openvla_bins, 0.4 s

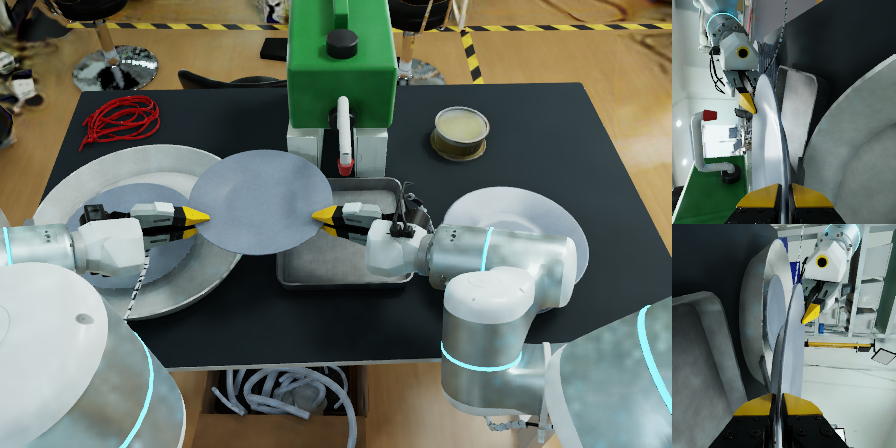R -28 -9 954, -91 -11 39, -22 -67 -70, 3. L -223 -5 945, 85 -11 52, -30 71 64, 4. Camera 845, 1 -63 -78

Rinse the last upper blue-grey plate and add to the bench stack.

147 128 127 129 128 127 0 147 128 126 128 128 127 0
